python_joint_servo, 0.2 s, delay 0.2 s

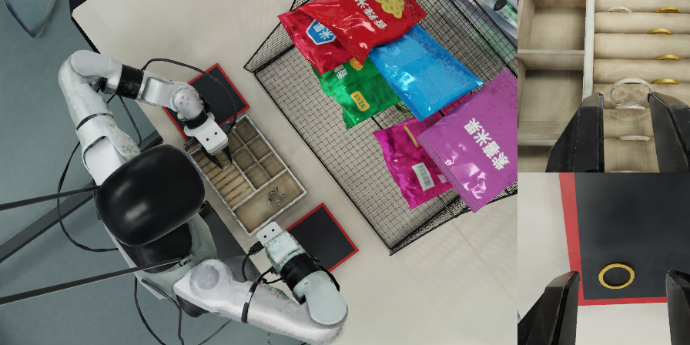R joints -95 -75 107 -50 70 74 0, 151 -206 36, 5 -21 -98, 100 -2 6, 36. L joints -32 80 -55 -26 -39 5 -38, 170 65 46, -2 -77 -63, -100 0 2, 18. Camera 74 -173 1220, 12 15 -98, 79 -61 0
right.servo_j([-1.666, -1.304, 1.861, -0.879, 1.213, 1.295, 0.000])
right.gripper.move(0.036)
left.servo_j([-0.567, 1.392, -0.962, -0.454, -0.679, 0.080, -0.661])
left.gripper.move(0.018)

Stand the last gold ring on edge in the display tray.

right.servo_j([-1.614, -1.145, 1.852, -0.743, 1.488, 1.411, -0.293])
right.gripper.move(0.037)
left.servo_j([-0.490, 1.315, -0.962, -0.303, -0.655, -0.139, -0.714])
left.gripper.move(0.013)
